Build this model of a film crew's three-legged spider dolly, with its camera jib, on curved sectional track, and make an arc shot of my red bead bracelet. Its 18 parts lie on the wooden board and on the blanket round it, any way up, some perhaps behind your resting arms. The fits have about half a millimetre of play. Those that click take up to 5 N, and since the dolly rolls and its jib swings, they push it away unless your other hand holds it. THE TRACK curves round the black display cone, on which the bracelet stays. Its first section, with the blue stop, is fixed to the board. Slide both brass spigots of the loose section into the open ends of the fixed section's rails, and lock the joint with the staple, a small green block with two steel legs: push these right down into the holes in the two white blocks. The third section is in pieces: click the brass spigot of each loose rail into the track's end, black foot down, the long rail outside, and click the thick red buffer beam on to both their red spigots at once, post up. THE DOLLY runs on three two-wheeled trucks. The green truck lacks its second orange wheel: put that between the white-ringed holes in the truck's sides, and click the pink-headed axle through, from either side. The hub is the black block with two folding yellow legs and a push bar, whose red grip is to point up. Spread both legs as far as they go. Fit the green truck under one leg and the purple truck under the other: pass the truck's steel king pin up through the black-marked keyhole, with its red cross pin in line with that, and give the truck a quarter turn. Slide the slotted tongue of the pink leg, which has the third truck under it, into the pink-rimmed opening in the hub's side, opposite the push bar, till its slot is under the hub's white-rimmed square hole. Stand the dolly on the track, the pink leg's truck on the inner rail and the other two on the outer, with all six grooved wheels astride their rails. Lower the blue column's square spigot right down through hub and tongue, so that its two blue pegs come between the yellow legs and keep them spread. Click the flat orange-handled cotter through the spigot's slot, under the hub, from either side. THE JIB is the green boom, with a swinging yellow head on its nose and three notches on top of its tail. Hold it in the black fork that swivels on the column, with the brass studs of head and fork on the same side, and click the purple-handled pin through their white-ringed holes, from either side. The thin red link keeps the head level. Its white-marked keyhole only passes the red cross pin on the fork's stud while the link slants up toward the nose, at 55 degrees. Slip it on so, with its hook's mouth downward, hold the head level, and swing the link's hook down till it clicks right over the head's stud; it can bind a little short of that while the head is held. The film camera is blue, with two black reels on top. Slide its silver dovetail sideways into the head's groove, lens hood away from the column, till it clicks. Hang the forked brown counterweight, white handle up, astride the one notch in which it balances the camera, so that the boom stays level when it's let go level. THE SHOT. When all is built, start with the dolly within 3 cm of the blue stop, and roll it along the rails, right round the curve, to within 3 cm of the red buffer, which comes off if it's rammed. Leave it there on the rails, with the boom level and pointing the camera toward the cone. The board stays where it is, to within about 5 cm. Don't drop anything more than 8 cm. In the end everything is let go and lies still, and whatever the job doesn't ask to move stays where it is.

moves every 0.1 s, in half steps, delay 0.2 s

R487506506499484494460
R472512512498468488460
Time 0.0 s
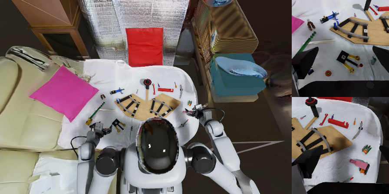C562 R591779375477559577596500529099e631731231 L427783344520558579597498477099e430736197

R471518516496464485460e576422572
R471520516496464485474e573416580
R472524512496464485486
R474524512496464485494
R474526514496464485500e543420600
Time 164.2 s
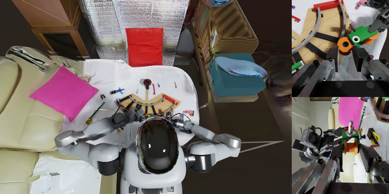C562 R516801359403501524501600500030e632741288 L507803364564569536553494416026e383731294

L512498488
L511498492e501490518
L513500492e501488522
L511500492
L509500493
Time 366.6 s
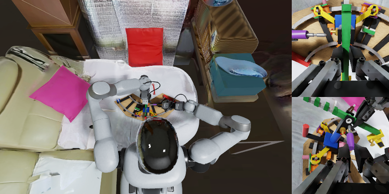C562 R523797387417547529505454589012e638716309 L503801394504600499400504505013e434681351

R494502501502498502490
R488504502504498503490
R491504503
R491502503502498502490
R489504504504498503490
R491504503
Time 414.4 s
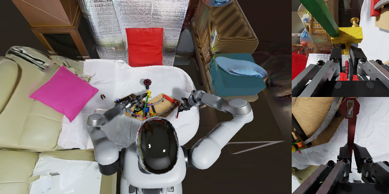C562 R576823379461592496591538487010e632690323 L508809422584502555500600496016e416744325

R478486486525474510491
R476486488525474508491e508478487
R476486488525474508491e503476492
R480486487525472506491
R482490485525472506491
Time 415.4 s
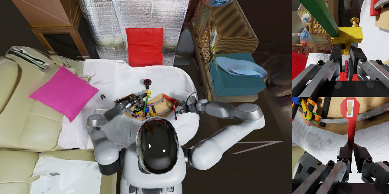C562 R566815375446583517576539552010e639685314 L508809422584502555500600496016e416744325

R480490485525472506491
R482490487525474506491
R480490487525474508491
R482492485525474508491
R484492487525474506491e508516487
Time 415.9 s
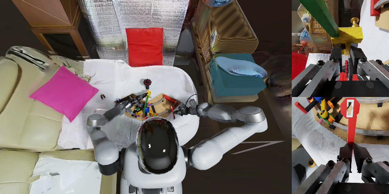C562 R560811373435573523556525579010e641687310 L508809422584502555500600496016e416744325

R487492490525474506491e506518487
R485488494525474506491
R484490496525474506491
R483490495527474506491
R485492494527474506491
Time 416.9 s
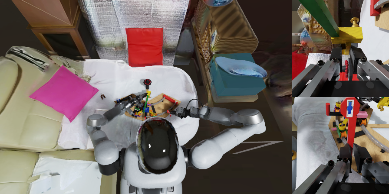C562 R552806371421554527517477596010e642692309 L508809422584502555500600496016e416744325

R477488505536490502491
R477490503536490502491
R480494499535490499491
R480490501533492499491e504526486
R482492501528492500491e504526486
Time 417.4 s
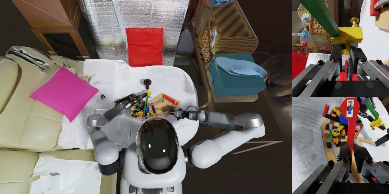C562 R547803373418545536509449585010e643696306 L508809422584502555500600496016e416744325

R488494502522494499491
R493500503512498500491
R493500503512498500491
R492500501516496498491
R491498503520494499491
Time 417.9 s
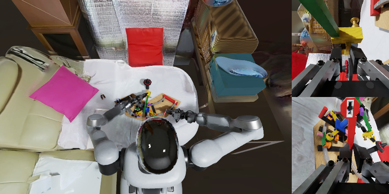C562 R544801373416538540506434575010e643700305 L508809422584502555500600496016e416744325

R491500503516496498491
R497504504508498499491
hold
hold
hold
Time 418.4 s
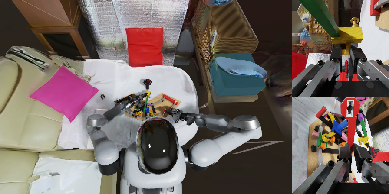C562 R542800374415533541504426567010e643702306 L508809422584502555500600496016e416744325

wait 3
R492496501516496498491
R483490503531492499491
R481492505535492499491
R483492507536492500491
R483492505537492498491
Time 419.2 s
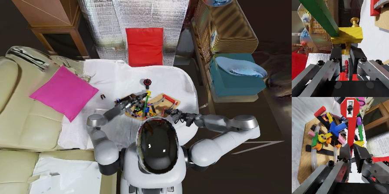C562 R539799374413526542500415552010e641705307 L508809422584502555500600496016e416744325

R485494506537492498491
R483492505536492500491
R483494507536490500491
R482494509537492498491e487532506
R484494512539494496491e489530504
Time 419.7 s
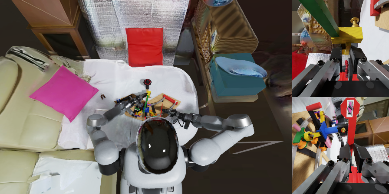C562 R534796375409512541497402520010e638710311 L508809422584502555500600496016e416744325

R483492516537498496491
R482494524537500496491
R480494527537502496491
R479498529537504494491
R480496527538506492491
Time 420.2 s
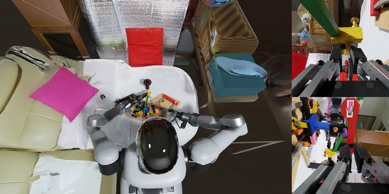C562 R529794380409501541492401485010e634717314 L508809422584502555500600496016e416744325

R482496528538506492491
R480496527537504494491
R479496529537504494491e476534508
R481498531537506494491e477534507
R483498534537508494491
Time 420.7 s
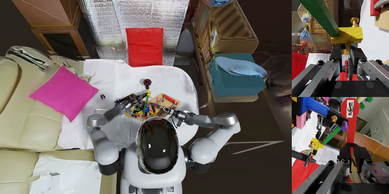C562 R523792386410492543485413452010e628723318 L508809422584502555500600496016e416744325

R481496529535506493491
R484496526531504495491
R489498519523504495491
R490500513515502496491e491524491
R490502511510502498491e496524487
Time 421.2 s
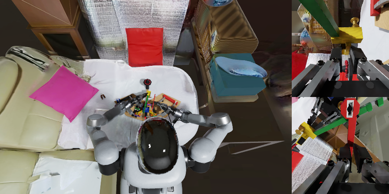C562 R519791393412483543479431430010e622730321 L508809422584502555500600496016e416744325

R494498515508504499491
R490500513509502497491
R488500510509502497491
R490498511508502499491e494520489
R495498507e498516488
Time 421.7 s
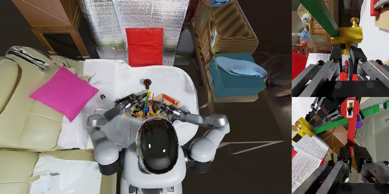C562 R516791395411481543477438425010e620734320 L508809422584502555500600496016e416744325

R503500509
R501500504
hold
hold
hold
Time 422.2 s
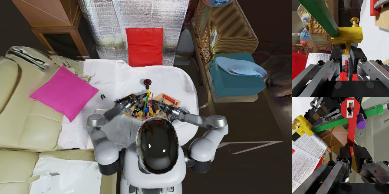C562 R515791395412481542477439424010e619736320 L508809422583502555500600496016e416744325

R496500501498492500491
R492502499498482502491
R491500505500488500491
R493502507
R496500501e499510492
Re500510490
R504500503
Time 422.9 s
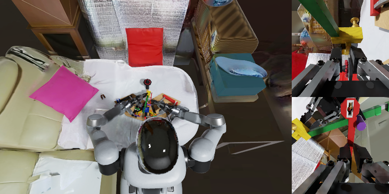C562 R512791395408481535483439423010e617736321 L508809422584502555500600496016e416744325

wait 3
R498502500
R498502498
R494502499
R490502500
R490500500e495514493
R492500501e498514490
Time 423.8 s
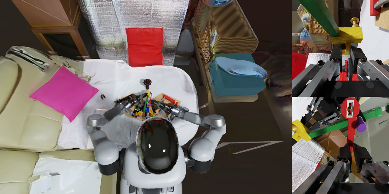C562 R512791395409481536483438423010e617738320 L508809422584502555500600496016e416744325

R495500503
R493500503
R491500503
R491500503
R491500503
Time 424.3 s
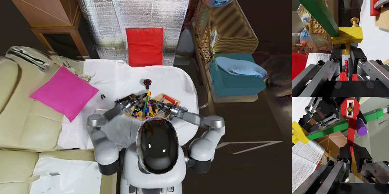C562 R510791396409481536483438423010e616740319 L508809422584502555500600496016e416744325

R491500503e495512491
R494500501e497512491
hold
hold
hold
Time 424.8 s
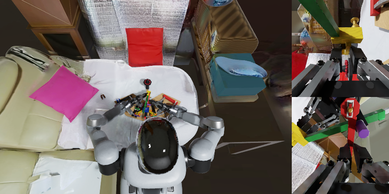C562 R509792396409481536483439423010e616741318 L508809422584502555500600496016e416744325

R499502504493500503491
R501504508485500504491
R501506508483500503491
R503506509483502503491
R503506509481502503491
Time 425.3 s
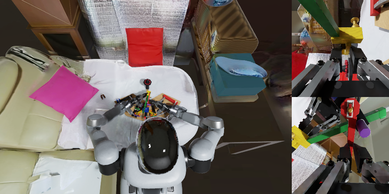C562 R509792397409482537485432428010e616741318 L508809422583502555499600496016e416744325

R503506507481500505491
R503506507481500505491
R503506507483500503491
R501504504490500502491
hold
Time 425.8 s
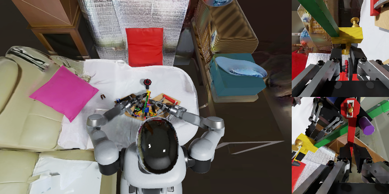C562 R509794399410485540487420441010e616741318 L508809422583502555499600496016e416744325

hold
hold
R503504505491502503491
R505508507481504507491
R505510507477506507491
R505510507477506507491
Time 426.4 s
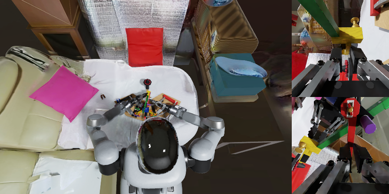C562 R510795400411486543489415448010e616741317 L508809422583502555499600496016e416744325

R503510505479504507491
R503510505478504509491
R503510505477504507491
R503512505477504507491
R501510504477502507491
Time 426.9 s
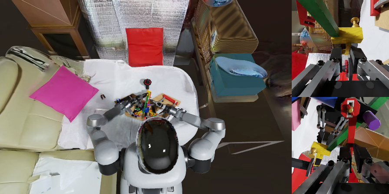C562 R511798401413490549493406467010e617742316 L508809422583502555499600496016e416744325

R501512504477500505491
R500512502477500505491
R502512502477500505491
R502512502477500505491
R500512502477500505491
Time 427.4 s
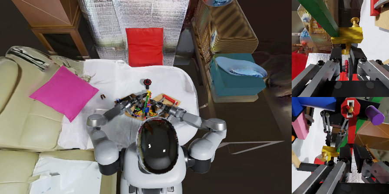C562 R511802402414496551498401489010e619741315 L508809422584502555499600496016e416744325

R500506500488500502491
hold
hold
hold
R500502500494500501491
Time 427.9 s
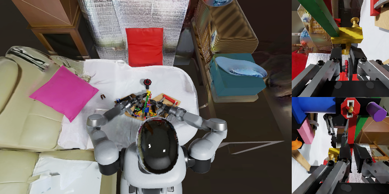C562 R511803402414500551500400499010e619741314 L508809422584502555500600496016e416744325

R500504500490500502491
R500506500488500502491
R500506500488500502491
R500506500490500502491
R500506500489500504491
R498504500490496502491
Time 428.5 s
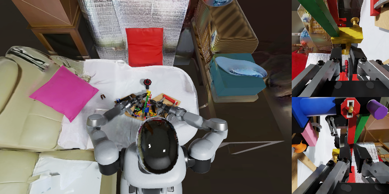C562 R511805402414503551502400509010e620740315 L508809422584502555500600496016e416744325

R498504500491494503491
R498504502493494503491
R498504502493496503491
hold
hold
